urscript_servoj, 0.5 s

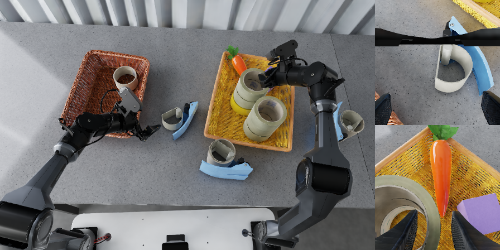R joints -11 107 -99 27 58 -49, 483 -308 161, 56 31 -77, 47 -88 -1, 33. L joints -15 93 -58 -61 36 81, 362 83 109, 46 -62 -63, -80 -60 0, 94. Camera -2 -1 868, 40 -5 -92, -4 -100 4
servoj([-0.1994, 1.8722, -1.7194, 0.4632, 1.0177, -0.8544]) # right
rq_move(170) # right
servoj([-0.2627, 1.6202, -1.0195, -1.0675, 0.6215, 1.4091]) # left
rq_move(15) # left

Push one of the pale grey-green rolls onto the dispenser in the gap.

servoj([-0.1983, 1.8722, -1.7155, 0.4554, 1.0170, -0.8553]) # right
rq_move(168) # right
servoj([-0.3790, 1.5361, -0.8545, -1.1824, 0.5569, 1.4788]) # left
rq_move(13) # left
